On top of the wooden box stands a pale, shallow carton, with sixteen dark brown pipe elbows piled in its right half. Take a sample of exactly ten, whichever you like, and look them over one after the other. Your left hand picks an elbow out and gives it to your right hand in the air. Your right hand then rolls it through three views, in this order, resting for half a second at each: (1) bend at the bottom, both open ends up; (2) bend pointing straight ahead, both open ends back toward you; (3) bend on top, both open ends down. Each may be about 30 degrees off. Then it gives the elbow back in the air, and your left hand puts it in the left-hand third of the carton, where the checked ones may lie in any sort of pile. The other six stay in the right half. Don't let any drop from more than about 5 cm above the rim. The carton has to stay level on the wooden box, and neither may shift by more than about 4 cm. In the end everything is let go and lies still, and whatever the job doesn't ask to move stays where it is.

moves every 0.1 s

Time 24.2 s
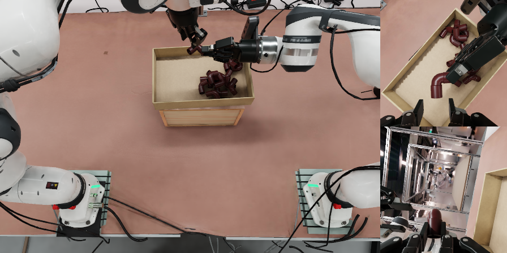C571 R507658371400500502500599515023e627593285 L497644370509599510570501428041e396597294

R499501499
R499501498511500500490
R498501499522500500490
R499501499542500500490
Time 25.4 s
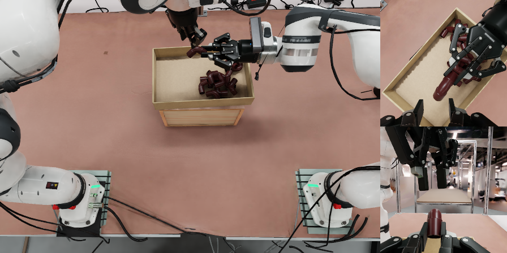C571 R506658370400499501501499600023e627593285 L497644370508599510570501428041e396597294

R500500500516501499490
R500500500507501499490
R500500500503501499490
hold
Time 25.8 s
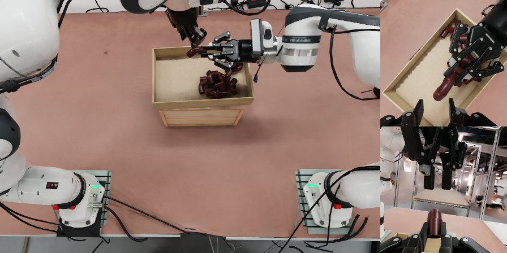C571 R506658370400499501501486599023e627593285 L497644370509599510570501428041e396597294

hold
hold
hold
hold
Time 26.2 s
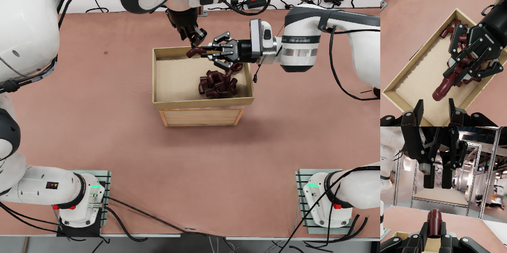C571 R506658370400500501501485599023e627593285 L497644370509599510570501428041e396597294

R501498499
R502498499
R502498499
R501498499
R501499499
hold
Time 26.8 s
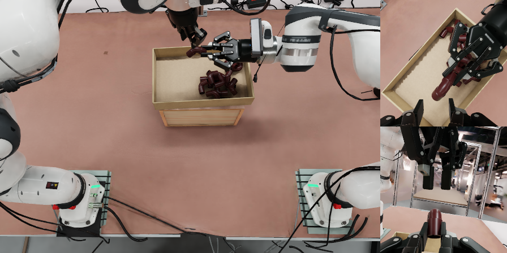C571 R506658371400500501501485599023e627593284 L497644370509599510570501428041e396597294

hold
hold
hold
hold
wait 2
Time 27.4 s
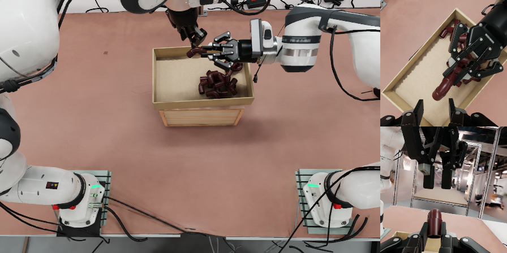C571 R506658370400500501501485599023e627593284 L497644370509599510570501428041e396597294

hold
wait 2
R500499500488500501490
R500499500475500501490
R500499500453500501490 L500502500
